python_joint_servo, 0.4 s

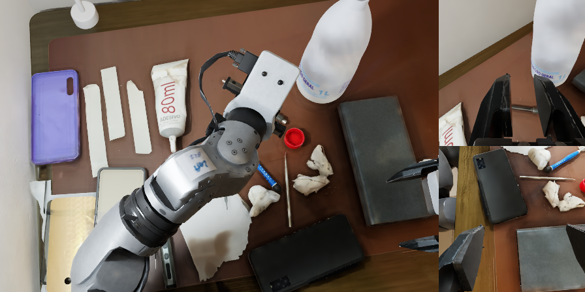R joints 21 -77 -12 -4 35 -12 74, 165 -230 104, 10 69 -72, 99 -13 1, 79. L joints -65 14 -41 -1 -55 55 34, 371 -99 152, 74 -52 -42, -63 -77 -14, 22. Camera 105 29 712, 31 -7 -95, -21 -98 0
right.servo_j([0.371, -1.344, -0.213, -0.070, 0.610, -0.210, 1.299])
right.gripper.move(0.079)
left.servo_j([-1.129, 0.239, -0.708, -0.012, -0.953, 0.966, 0.588])
left.gripper.move(0.022)

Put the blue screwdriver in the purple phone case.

right.servo_j([0.369, -1.347, -0.248, -0.012, 0.632, -0.228, 1.332])
right.gripper.move(0.080)
left.servo_j([-1.251, 0.297, -0.865, -0.018, -0.868, 0.890, 0.289])
